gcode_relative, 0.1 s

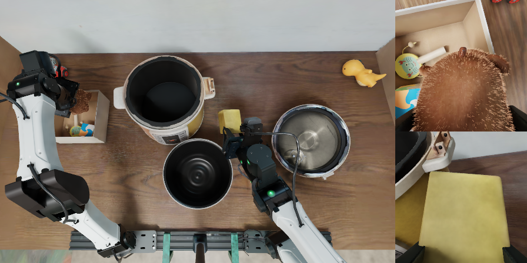R 353 -100 199, 86 32 -41, 20 -93 -30, 47. L 461 441 184, 28 31 -91, 94 -26 21, 66. Camera 156 0 858, 27 1 -96, 0 -100 -1

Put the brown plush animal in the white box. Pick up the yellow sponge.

T1 G91 G1 X-3.4 Y6.2 Z3.5 A2.7 B-1.1 C-0.2 S43.2
T2 G91 G1 X-0.7 Y2.7 Z-10.1 A0.0 B0.0 C0.4 S62.5
